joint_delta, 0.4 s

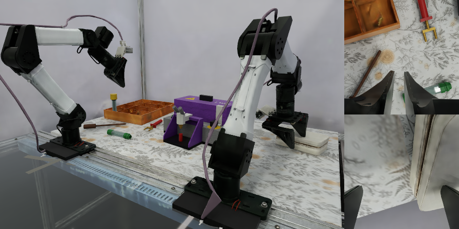R joints -8 116 84 -48 3 -84, 407 -408 51, 19 -8 -98, 95 -25 20, 91. L joints 2 55 56 -44 15 11, 265 288 219, 73 -20 -65, -26 -97 0, 13. Camera -482 -471 350, 81 53 -26, 55 -84 -1

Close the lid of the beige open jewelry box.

R503504492516487495501 L500500500500500500501
